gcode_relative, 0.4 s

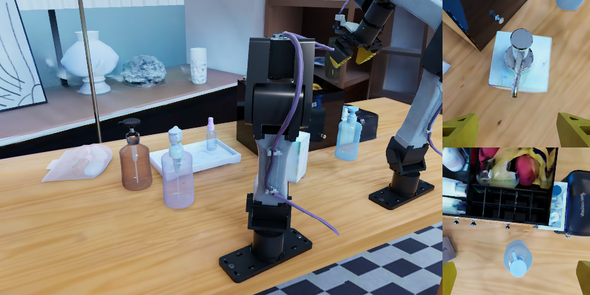R 277 -279 304, 49 -2 -87, 0 -100 2, 93. L 203 20 190, 31 -49 -81, -84 -55 1, 58. Camera -445 618 503, 78 -48 -41, -53 -85 0

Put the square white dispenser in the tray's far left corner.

T2 G91 G1 X4.6 Y-3.5 Z6.2 A1.4 B0.3 C0.4 S57.7
